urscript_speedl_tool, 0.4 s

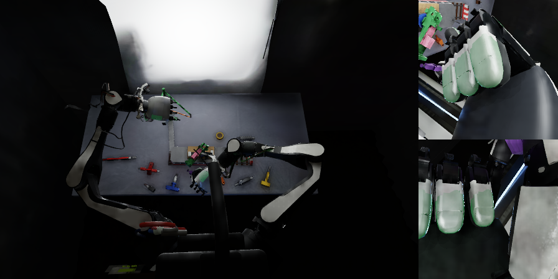R -5 1084 352, 1 100 -2, 64 0 77, 13, tips 31 85 66, 35 48 73, 15 70 -3, 30 67 -19, 44 66 -31. L -170 919 576, 10 96 28, 100 -9 -4, 85, tips 3 -131 86, 3 -22 91, 16 -80 19, 36 -79 13, 54 -79 7. Camera 1203, 2 89 46, 100 -2 0

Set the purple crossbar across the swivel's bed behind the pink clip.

speedl(in_tool([0.141, 0.072, -0.092, -0.03, 0.04, 0.13]), a=5) # right
rq_move(255) # right
set_thumb([0.000, 0.000, 0.000]) # right
set_index([0.000, 0.000, 0.000]) # right
set_middle([0.000, 0.000, 0.000]) # right
set_ring([0.000, 0.000, 0.000]) # right
set_little([0.000, 0.000, 0.000]) # right
speedl(in_tool([0.000, 0.000, 0.000, 0.00, 0.00, 0.00]), a=5) # left
rq_move(23) # left
set_thumb([0.000, 0.000, 0.000]) # left
set_index([0.000, 0.000, 0.000]) # left
set_middle([0.000, 0.000, 0.000]) # left
set_ring([0.000, 0.000, 0.000]) # left
set_little([0.000, 0.000, 0.000]) # left
